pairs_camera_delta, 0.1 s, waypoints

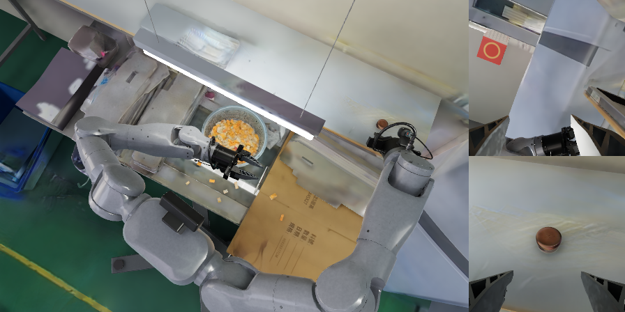R 454 -55 1012, 21 -42 88, 95 30 -8, 52. L 78 49 1111, 91 40 -12, 38 -69 62, 48. Camera 1373, 1 -30 -95

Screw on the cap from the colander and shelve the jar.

done
